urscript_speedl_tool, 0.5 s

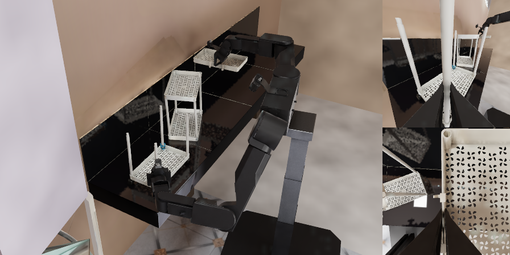R 142 1104 2259, -40 90 19, 44 1 90, 4. L -151 1210 1471, -17 0 99, 99 0 17, 10. Base. Camera 1380, 0 56 83, 100 0 0

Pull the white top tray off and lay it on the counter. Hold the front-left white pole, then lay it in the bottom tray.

speedl(in_tool([-0.066, -0.001, 0.133, 0.01, 0.00, 0.01]), a=5) # right
rq_move(255) # right
speedl(in_tool([0.000, 0.000, 0.000, 0.00, 0.00, 0.00]), a=5) # left
rq_move(255) # left
set_base([0.000, 0.000, 0.000])
